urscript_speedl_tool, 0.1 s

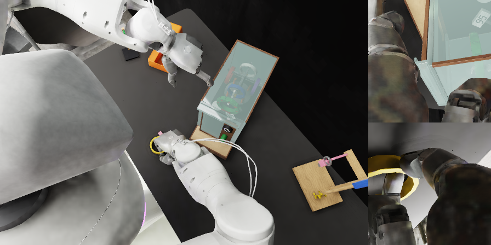R -89 938 258, -25 97 -5, 19 0 -98, 2, tips -42 -86 188, -40 -95 188, -23 -75 100, -5 -78 94, 15 -85 83. L 19 694 420, 11 99 4, 99 -10 -3, 92, tips -56 48 198, -57 155 196, -17 76 102, 2 79 96, 21 80 84. Camera 948, 0 93 37, 100 0 0

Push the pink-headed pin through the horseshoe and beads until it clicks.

speedl(in_tool([0.001, 0.004, -0.001, 0.00, 0.00, 0.00]), a=5) # right
rq_move(218) # right
set_thumb([-0.020, 0.039, 0.025]) # right
set_index([-0.009, -0.028, 0.016]) # right
set_middle([0.000, 0.000, 0.000]) # right
set_ring([0.000, 0.000, 0.000]) # right
set_little([0.000, 0.000, 0.000]) # right
speedl(in_tool([-0.005, 0.084, -0.009, 0.14, 0.17, 0.08]), a=5) # left
rq_move(5) # left
set_thumb([0.000, 0.000, 0.000]) # left
set_index([0.000, 0.000, 0.000]) # left
set_middle([0.000, 0.000, 0.000]) # left
set_ring([0.000, 0.000, 0.000]) # left
set_little([0.000, 0.000, 0.000]) # left
